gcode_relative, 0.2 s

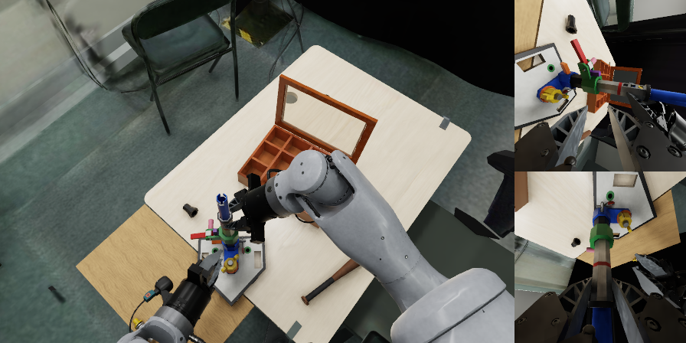R 355 -91 190, 29 64 -71, -91 42 0, 26. L 297 -47 148, 49 -78 -38, 29 -27 92, 31. Camera 91 -19 902, 41 -23 -88, -48 -88 0

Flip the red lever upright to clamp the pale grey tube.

T1 G91 G1 X0.3 Y-0.3 Z-3.1 A0.0 B0.0 C0.0 S0.0
T2 G91 G1 X0.0 Y0.0 Z0.0 A0.0 B0.0 C0.0 S31.8
